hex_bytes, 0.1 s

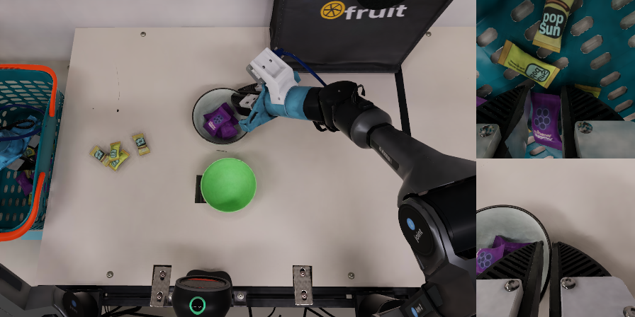R -1 645 320, -65 65 39, 63 18 76, 7. L -535 829 246, -6 100 8, 53 -3 85, 27. Camera 847, -1 96 27, 100 1 0

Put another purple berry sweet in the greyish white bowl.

800800800800800800FFF800800800800800800FFF
